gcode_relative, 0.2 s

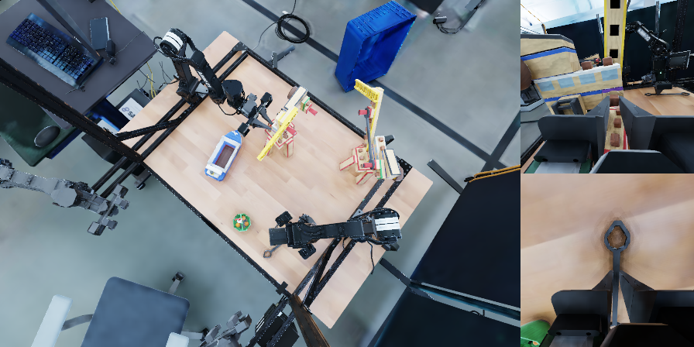R -179 -283 20, 0 0 -100, -23 -97 0, 8. L 70 49 192, 4 -100 1, -99 -5 -16, 13. Camera -271 -193 1109, 18 16 -97, 65 -76 0

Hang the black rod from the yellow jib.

T1 G91 G1 X5.2 Y14.4 Z25.6 A6.0 B1.2 C0.1 S0.0
T2 G91 G1 X4.4 Y3.9 Z0.8 A-0.3 B-0.2 C-8.0 S0.0
